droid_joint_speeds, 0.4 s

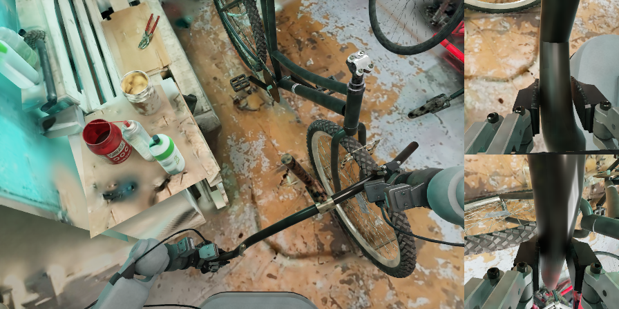R joints -23 2 5 128 0 -22 -79, 397 -301 234, 43 7 -90, 85 29 43, 24. L joints 88 -49 -20 -120 6 32 59, 212 99 -77, 5 -59 -80, -94 -30 16, 27. Camera 147 -9 997, 38 8 -92, 3 -100 -8

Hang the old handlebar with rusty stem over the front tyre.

[-0.11, 0.14, -0.14, -0.48, -0.29, 0.35, 0.02, 1.00, -0.64, -0.47, 0.56, 0.65, 0.19, -0.01, 0.05, 1.00]
